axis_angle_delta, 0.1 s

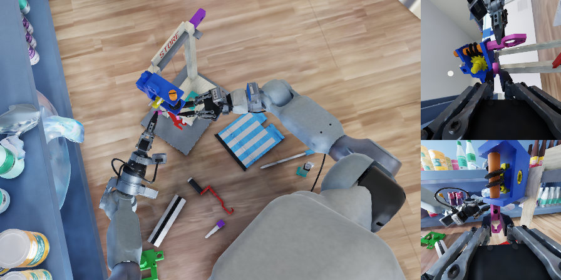R 473 -191 289, 61 79 -4, 79 -61 1, 20. L 509 -135 298, 33 -88 34, 31 -24 -92, 12. Camera 116 44 1433, 19 -20 -96, -72 -69 0

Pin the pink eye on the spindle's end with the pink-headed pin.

right rotation: 0.42 -0.57 0.71 0.1; gripper: 0.0
left position: -0.2 -0.2 0.0; rotation: -0.02 -0.63 -0.78 0.6; gripper: 0.0
